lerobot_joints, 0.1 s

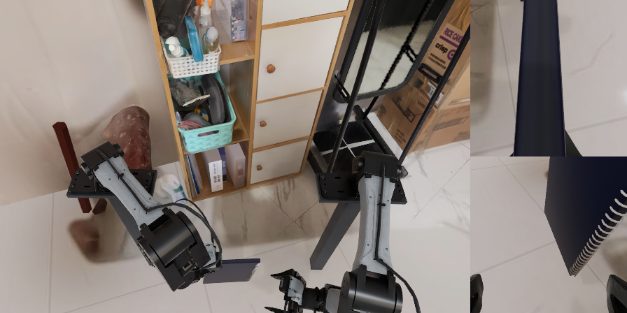R joints 168 190 74 21 68 90, -173 -113 194, 23 90 -37, 97 -21 9, 88. L joints -137 176 42 69 -32 -44, -118 73 228, 11 -63 -77, -99 -11 -5, 12. Camera -440 -9 1206, 61 1 -80, 2 -100 0
{"right_j1.pos": 167.7, "right_j2.pos": 190.3, "right_j3.pos": 73.6, "right_j4.pos": 20.9, "right_j5.pos": 67.7, "right_j6.pos": 90.3, "right_grip.pos": 90, "left_j1.pos": -136.5, "left_j2.pos": 175.8, "left_j3.pos": 42.2, "left_j4.pos": 68.5, "left_j5.pos": -32.2, "left_j6.pos": -44.3, "left_grip.pos": 12}

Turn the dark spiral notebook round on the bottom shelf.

{"right_j1.pos": 167.7, "right_j2.pos": 190.3, "right_j3.pos": 73.6, "right_j4.pos": 20.9, "right_j5.pos": 67.7, "right_j6.pos": 90.3, "right_grip.pos": 91, "left_j1.pos": -134.2, "left_j2.pos": 176.6, "left_j3.pos": 41.2, "left_j4.pos": 72.8, "left_j5.pos": -25.7, "left_j6.pos": -29.4, "left_grip.pos": 0}
